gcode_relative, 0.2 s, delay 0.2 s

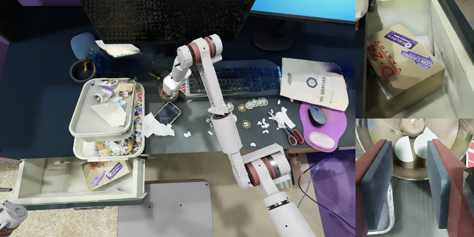R 624 -59 67, 16 9 -98, 68 -73 5, 22. L 327 449 118, -16 -91 -39, -98 17 -1, 78. Camera 347 -52 704, 25 -4 -97, -4 -100 3

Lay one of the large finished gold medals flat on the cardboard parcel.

T1 G91 G1 X-1.1 Y-5.2 Z-0.8 A-0.1 B0.5 C-1.5 S21.4
T2 G91 G1 X0.0 Y0.0 Z0.0 A0.0 B0.0 C0.0 S77.5
